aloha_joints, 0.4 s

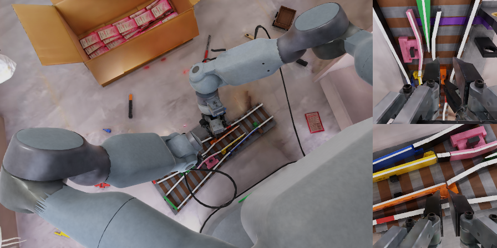R joints -9 78 -78 58 -7 32 -62, 266 -10 48, -50 11 -86, 20 98 1, 10. L joints -17 -60 116 -107 114 -24 12, 253 90 102, 1 -24 -97, 100 5 0, 16. Camera 151 199 1089, 21 -14 -97, -55 -84 0
[-0.302, -1.048, 2.025, -1.867, 1.983, -0.420, 0.205, 0.16, -0.149, 1.354, -1.358, 1.018, -0.120, 0.567, -1.080, 0.10]

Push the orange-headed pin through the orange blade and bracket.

[-0.302, -1.048, 2.025, -1.867, 1.983, -0.420, 0.205, 0.16, -0.163, 1.359, -1.343, 1.004, -0.135, 0.576, -1.086, 0.00]
